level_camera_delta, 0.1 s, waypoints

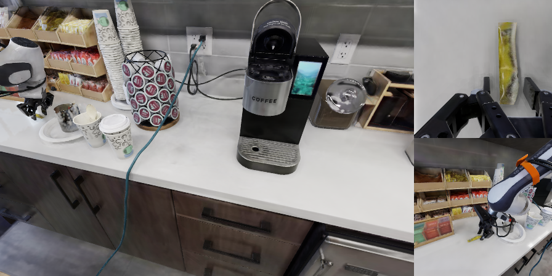R -749 464 779, -42 90 13, 35 2 94, 45. Camera 478, 0 61 79, 100 0 0

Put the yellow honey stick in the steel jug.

R502508503502501499459
